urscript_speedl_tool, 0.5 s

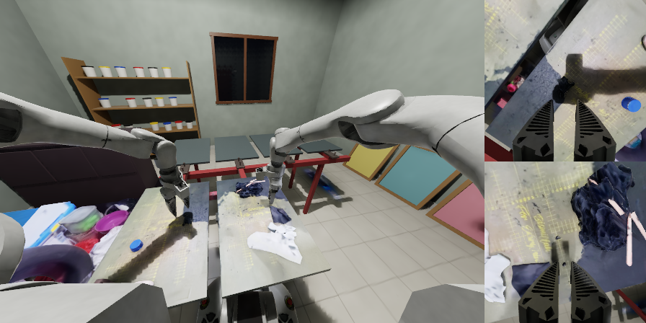R 161 573 557, -1 100 1, 7 -1 100, 28. L -299 537 455, -4 100 3, -62 0 -79, 56. Base. Camera 591, 0 50 87, 100 0 0

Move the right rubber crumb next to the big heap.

speedl(in_tool([0.002, -0.002, 0.006, 0.01, 0.01, 0.00]), a=5) # right
rq_move(206) # right
speedl(in_tool([0.000, 0.000, 0.000, 0.00, 0.00, 0.00]), a=5) # left
rq_move(132) # left
set_base([0.000, 0.000, 0.000])
